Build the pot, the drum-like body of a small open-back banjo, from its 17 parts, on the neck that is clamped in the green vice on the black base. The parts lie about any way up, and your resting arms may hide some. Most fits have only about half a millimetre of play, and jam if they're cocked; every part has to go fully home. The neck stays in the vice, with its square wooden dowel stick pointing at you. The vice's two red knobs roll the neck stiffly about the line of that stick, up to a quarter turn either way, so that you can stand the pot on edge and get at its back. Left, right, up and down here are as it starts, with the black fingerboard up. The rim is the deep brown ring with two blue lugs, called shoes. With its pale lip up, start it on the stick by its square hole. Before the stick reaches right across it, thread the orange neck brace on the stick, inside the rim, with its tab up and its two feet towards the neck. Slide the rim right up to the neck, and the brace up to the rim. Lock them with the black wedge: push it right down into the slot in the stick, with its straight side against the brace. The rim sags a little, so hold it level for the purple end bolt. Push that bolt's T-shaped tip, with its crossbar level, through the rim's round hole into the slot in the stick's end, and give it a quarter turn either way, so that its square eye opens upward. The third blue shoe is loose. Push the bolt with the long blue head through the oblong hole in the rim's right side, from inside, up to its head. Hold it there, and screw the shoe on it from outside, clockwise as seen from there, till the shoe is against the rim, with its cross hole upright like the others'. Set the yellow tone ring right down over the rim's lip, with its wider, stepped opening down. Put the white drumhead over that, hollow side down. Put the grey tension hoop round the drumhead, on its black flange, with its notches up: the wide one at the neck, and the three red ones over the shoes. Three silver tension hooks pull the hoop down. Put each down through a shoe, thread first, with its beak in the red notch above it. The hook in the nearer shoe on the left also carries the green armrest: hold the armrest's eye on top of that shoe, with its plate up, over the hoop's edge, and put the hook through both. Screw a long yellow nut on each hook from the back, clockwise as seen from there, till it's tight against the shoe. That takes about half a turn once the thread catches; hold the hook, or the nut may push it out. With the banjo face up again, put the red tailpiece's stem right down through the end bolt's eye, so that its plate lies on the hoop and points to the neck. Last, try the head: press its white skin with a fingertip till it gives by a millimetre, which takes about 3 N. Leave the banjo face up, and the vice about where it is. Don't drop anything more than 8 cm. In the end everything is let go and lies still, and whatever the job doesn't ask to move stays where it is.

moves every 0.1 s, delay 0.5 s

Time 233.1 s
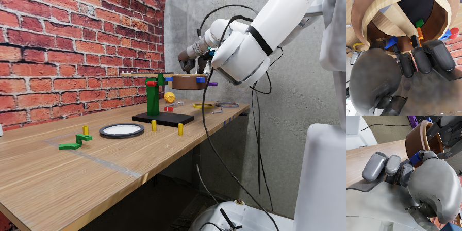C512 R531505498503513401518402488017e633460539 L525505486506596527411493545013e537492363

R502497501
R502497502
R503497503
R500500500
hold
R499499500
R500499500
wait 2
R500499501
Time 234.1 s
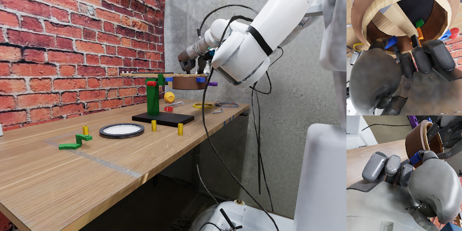C512 R531505498503513401518402488017e633460539 L525505486506596527411493545013e537492363

hold
R501499501
R501499502e503490504
R501499502e503488505
R500500500
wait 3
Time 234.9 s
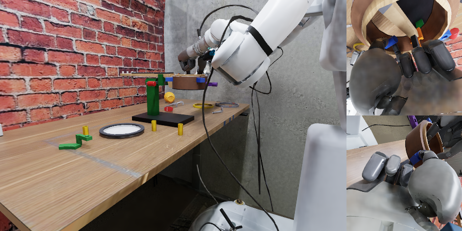C512 R531505498503512401518402488017e633459539 L525505486506596527411493545013e537492363

R500500501500500500522 L500500500500500500514
R500500500500500500522 L500500500500500500514
R500500500500500500516 L500500500500500500510
hold
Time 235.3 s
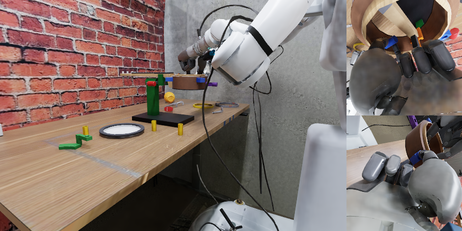C512 R531505498503513401518402488017e634457540 L525505486506596527411493545013e537492363

hold
hold
hold
hold
hold
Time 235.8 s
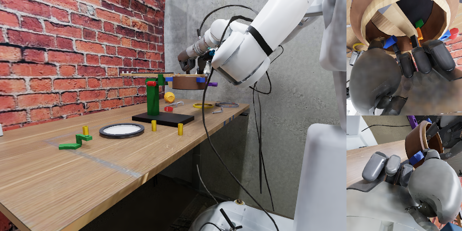C512 R531505498503512401518402488033e634457540 L525505486506596527411493545021e537492363

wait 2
R507500514 L499486497
R514500527 L497471493
R511501522 L495473496
R506501513499499505500 L493473495
R504500509497496511500 L493472489500501500500
R505504510498497509500 L491469490
R504506506499498508500 L488473485
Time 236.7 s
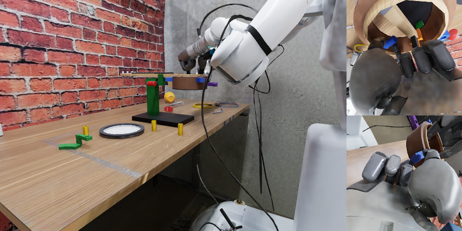C512 R533505500503512401518402488033e635457540 L525503484507596526411495545021e536491363

R501503502499497509500 L488478480
R501503502499497509500 L486478480
R500502502499498507500 L490483484
R500502501501497510500 L494491491
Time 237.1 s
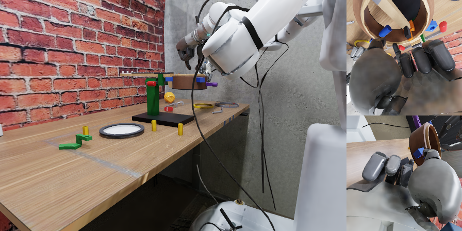C512 R534504507505511401528404490033e640455541 L523492481507596526411494546021e531487363

R499502500502495515500 L498497497e495491495
R500502500502495517500 Le494492498
R500504499502496517500
R500504499503496517500
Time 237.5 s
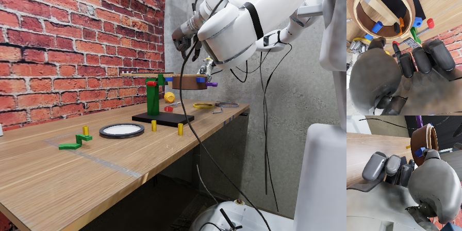C512 R535505508507511401540408493033e643457540 L518484474507596527411494546021e528481357

R500504498504496516500
R500502498504497516500
R499501498504498517500
R499503498504499517500
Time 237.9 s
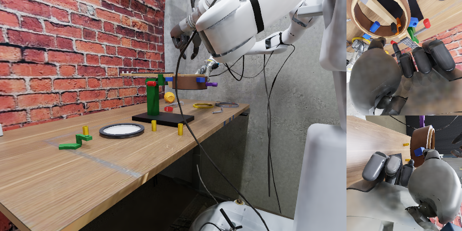C512 R533505508511516402559419493033e646459539 L517483472507596527411493545021e527478354

R499503497504500517500
R500503497504501517500
R500502497504501517500 Le496495500
R501502497503502517500 Le496495500
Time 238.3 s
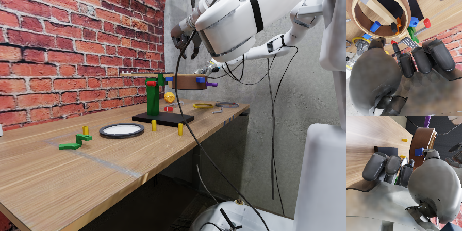C512 R533505507511525404577437492033e649463537 L517483472506596527411493546021e527478355

R500502497503503517500
R501503497503504517500
R501502497502505517500
R502501497501506516500
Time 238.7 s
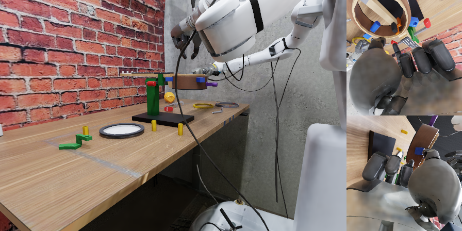C512 R532506506504533406590459489033e651467535 L517483472507596527411493546021e526478355

R502502497500507516500
R503501497498509516500
R503502496497510515500
R504502496497510514500
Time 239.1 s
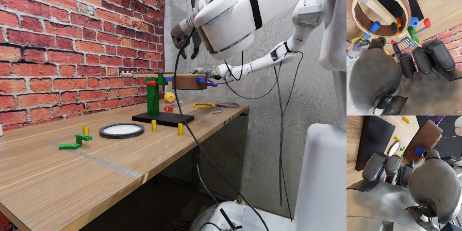C512 R532505505488537408598487482033e653474531 L517483472506596527411493546021e526477354

R503501497496510514500
R503500497494511513500
R504500497493512512500
R503501498496507507500
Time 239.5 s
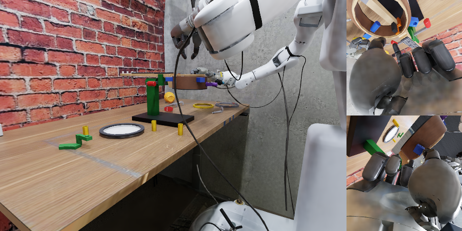C512 R532505504470532410595509471033e654482525 L517483472506596527411493546021e526477354

R502502500498502502500e500509489
R500500503e500504495
hold
hold
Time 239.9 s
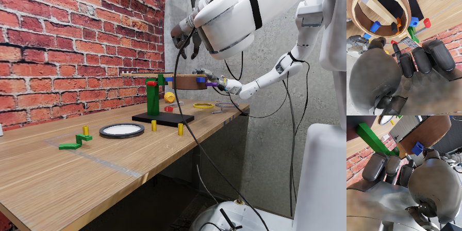C512 R533504503454521414588523458033e654489518 L517483472506596527411493546021e526477354

hold
hold
Re502509487
Re502513482
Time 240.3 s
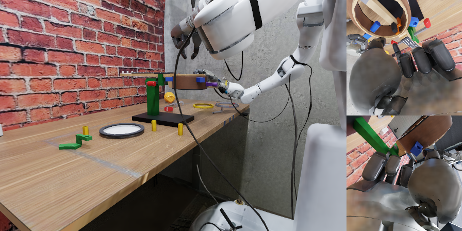C512 R533504502450516415585525454033e654493514 L517483472506596527411493546021e526477354

hold
R500499502
hold
hold
hold
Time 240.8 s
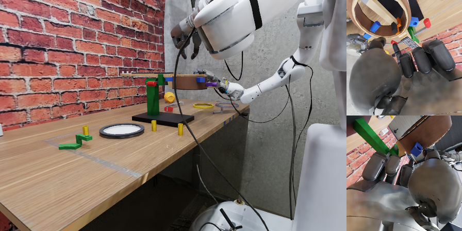C512 R533505502450517415586525455033e655494512 L517483472506596527411493546021e526477354

hold
R497501494500502502500
R494502489499504503500
R494502489498504503500
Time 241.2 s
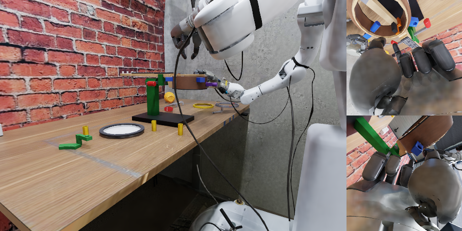C512 R533504503449516415585525454033e655496509 L517483472506596527411493546021e526477354

R495501492499503503500
R495501495499502503500
R497501498
R497501498499502501500
R496500496
R496501495499502502500
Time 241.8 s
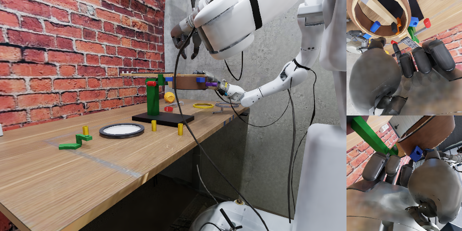C512 R531505498446514417583528451033e654499506 L517483472506596527411493546021e526477354

R497500496500502502500
R498500498
hold
hold
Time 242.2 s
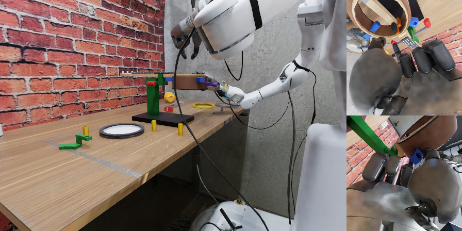C512 R530506497444512418581529449033e652500503 L517483472506596527411493546021e526477354

hold
hold
R500500502499501500500
R499501503
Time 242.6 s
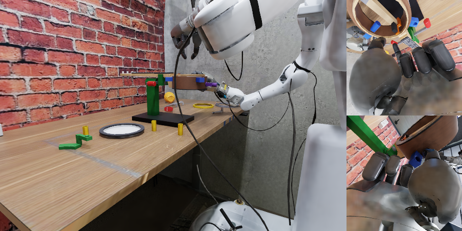C512 R529506495442511419580530448033e652502501 L517483472506596527411493546021e526477354

hold
hold
hold
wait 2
R500500500500500500465
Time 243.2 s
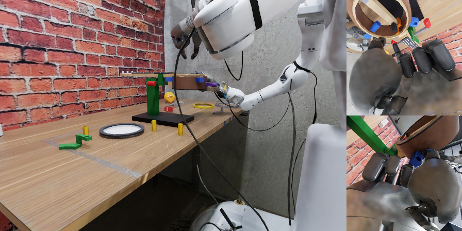C512 R529506495442511420579530447033e652502501 L517483472506596527411493546021e526477354

R501500499500500500465
R500500499500500500488
R500500500500500500488
R500500500500500500488
hold
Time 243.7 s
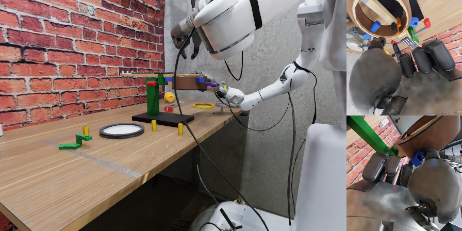C512 R529506496441511420579530446024e652502501 L517483472506596527411493546021e526477354

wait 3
R500500500499500499490
R500500500498500498490
R501500499498500496490
R501500499497500495490
R501500499497500494490
R501500499497500494490
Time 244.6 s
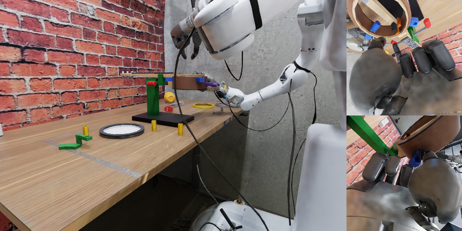C512 R529506496441510420579530446015e652502501 L517483472506596527411493546021e526477354

R502500499497499494490
R502500499496499494490
R501500499496500493490
R501500499496500493490
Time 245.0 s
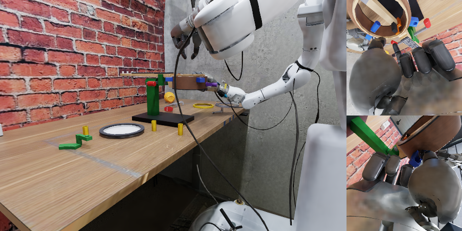C512 R529506496442511419580523445015e656501501 L517483472506596527411493546021e526477354

R502500499497500493490
R502500499497500493490
R501499499496500493490
R501499499496499494490
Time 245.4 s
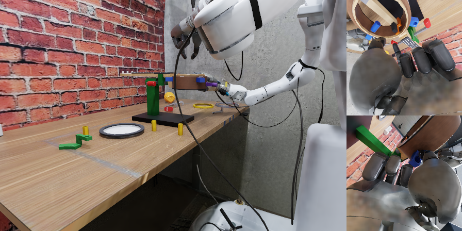C512 R529506496443511419582513444015e662499503 L517483472506596527411493546021e526477354

R501499499496499494490
R501500499496500493490
R501500499496500493490
R501500499497500493490
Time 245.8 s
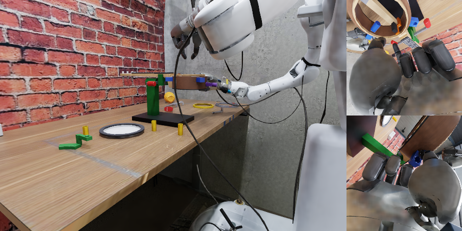C512 R529506496444513418583502444015e667496504 L517483472506596527411493546021e526477354

R501499499497499493490
R501499499496499492490
R501499499496500492490
R501499499496500493490
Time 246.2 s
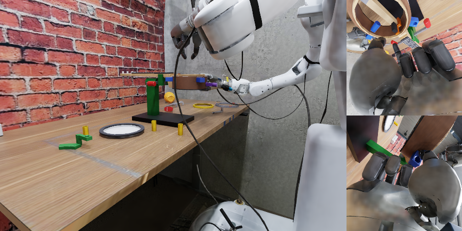C512 R529506496445513417582491444015e671493507 L517483472506596527411493546021e526477354

R501499499496500493490
R501499499496500493490
R501499499496499492490
R501499499496499492490
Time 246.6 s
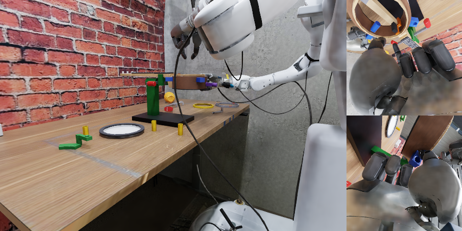C512 R529506496447514416581479445015e674489509 L517483472506596527411493546021e526477354

R500499499497500493490
R500499499496500493490
R501499499496500492490
R501498500497500492490
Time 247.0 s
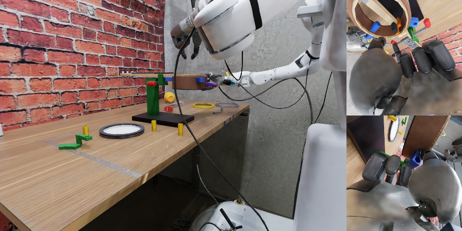C512 R529506496448514415578467447015e676485512 L517483472506596527411493546021e526477354

R501498500497500493490
R501498501496500493490
R500499501496500492490
R499499500497500492490
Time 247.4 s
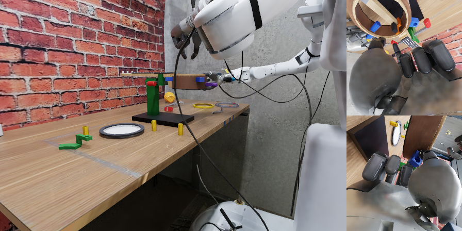C512 R529507495450514414574455450015e677482515 L517483472506596527411493546021e526477354

R496499499497499493490
R497498500496499493490
R501497502497500493490
R506496503498500493490
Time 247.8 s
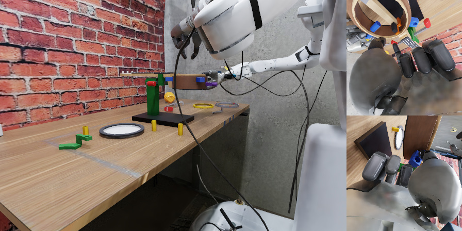C512 R530506495452514414568444453015e677478518 L517483472506596527411493546021e526477354

R504496502499500493490
R498500501498500492490
R493501498497500492490
R493499499496500493490
